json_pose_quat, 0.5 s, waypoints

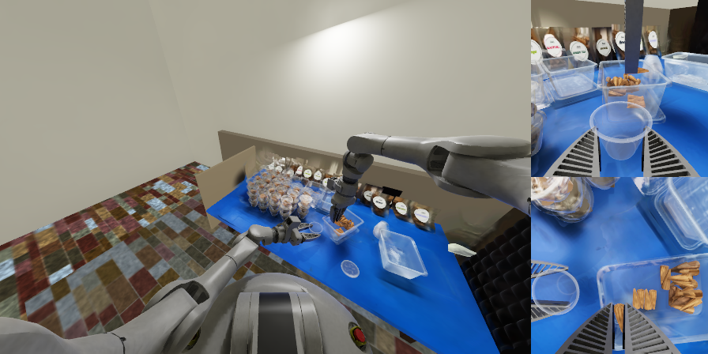R 548 -319 110, 0 0 -100, 34 -94 0, 11. L 529 -222 46, 34 -88 -34, -93 -36 -1, 54. Base. Camera 35 26 693, 84 0 -54, 0 -100 0
{"right": {"position": [0.548, -0.319, 0.110], "rotation": [0.000, 0.985, 0.175, 0.000], "gripper": 0.011}, "left": {"position": [0.529, -0.222, 0.046], "rotation": [0.322, 0.673, -0.466, 0.477], "gripper": 0.054}, "base": [0.000, 0.000, 0.000]}

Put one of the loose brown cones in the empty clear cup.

{"right": {"position": [0.532, -0.253, 0.118], "rotation": [0.000, 0.984, 0.175, -0.007], "gripper": 0.010}, "left": {"position": [0.529, -0.221, 0.045], "rotation": [0.324, 0.674, -0.463, 0.476], "gripper": 0.052}}
